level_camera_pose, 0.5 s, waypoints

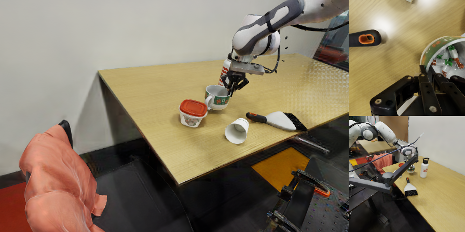R 327 436 902, 0 100 0, -100 0 4, 8. Camera 541, 8 55 83, 99 -14 0
R582609476500600500400500504008

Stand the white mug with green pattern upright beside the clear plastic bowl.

R582614475500600500400500504000
